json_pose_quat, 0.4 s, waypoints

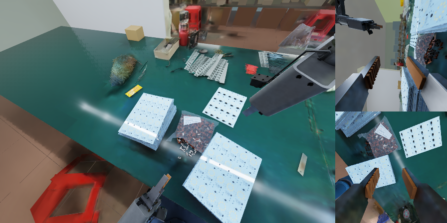R 494 -180 273, 13 12 -98, 65 -76 -1, 36. L 314 43 149, 81 -56 16, 13 -10 -99, 40. Base. Head 8 56. Camera 302 5 520, 55 13 -82, 11 -99 -8
{"right": {"position": [0.494, -0.180, 0.273], "rotation": [0.034, -0.935, -0.343, -0.084], "gripper": 0.036}, "left": {"position": [0.314, 0.043, 0.149], "rotation": [0.353, -0.303, 0.573, -0.675], "gripper": 0.040}, "base": [0.000, 0.000, 0.000], "head": [0.139, 0.978]}

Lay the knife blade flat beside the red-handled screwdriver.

{"right": {"rotation": [0.033, -0.935, -0.343, -0.085]}, "base": [0.014, 0.003, 0.039], "head": [0.139, 0.977]}
